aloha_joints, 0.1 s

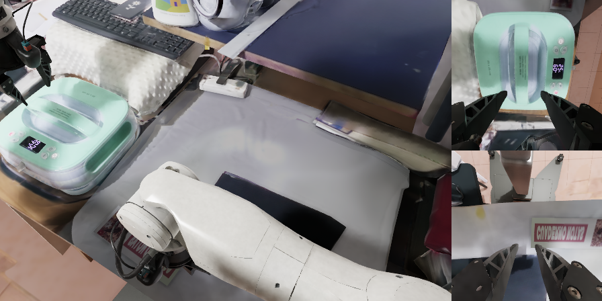R joints -21 -69 -4 -112 -25 3 86, 265 31 61, 3 1 -100, 1 100 1, 33. L joints 154 5 -154 -85 -1 4 -89, 357 508 186, 0 0 -100, -100 -9 0, 63. Camera 118 -158 712, 50 33 -80, 55 -84 0
[2.687, 0.088, -2.693, -1.480, -0.025, 0.078, -1.550, 0.77, -0.362, -1.211, -0.069, -1.961, -0.434, 0.044, 1.501, 0.40]

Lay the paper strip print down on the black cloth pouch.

[2.687, 0.088, -2.693, -1.480, -0.025, 0.078, -1.550, 0.76, -0.323, -1.265, -0.100, -1.928, -0.386, 0.072, 1.483, 0.39]
